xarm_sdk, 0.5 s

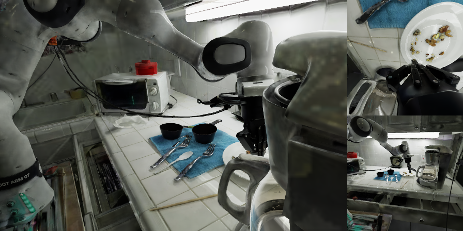R 570 -417 56, -14 -23 -96, 99 -5 -13, 6. Camera 162 -696 374, 47 81 -36, 85 -52 -7
arm.set_servo_cartesian([570.0, -417.1, 55.6, -172.2, 13.8, 88.9])
arm.set_gripper_position(57)

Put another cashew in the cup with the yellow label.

arm.set_servo_cartesian([571.8, -418.6, 56.0, -172.7, 14.1, 88.5])
arm.set_gripper_position(0)
